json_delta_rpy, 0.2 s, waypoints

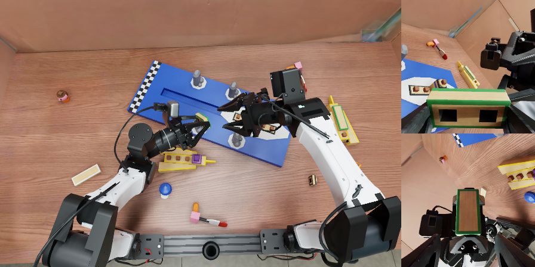R 326 -43 255, 14 85 -51, -64 -31 -70, 52. L 329 20 222, 46 -89 -6, -60 -36 71, 63. Camera 32 32 909, 36 -1 -93, -4 -100 0

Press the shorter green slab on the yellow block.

{"right": {"position": {"x": 0.0, "y": 0.0, "z": -0.5}, "rotation": {"roll": 0.1, "pitch": 0.5, "yaw": 0.2}, "grip": 0.55}, "left": {"position": {"x": -6.6, "y": -15.5, "z": 5.1}, "rotation": {"roll": -1.9, "pitch": -0.5, "yaw": -1.6}, "grip": 0.53}}
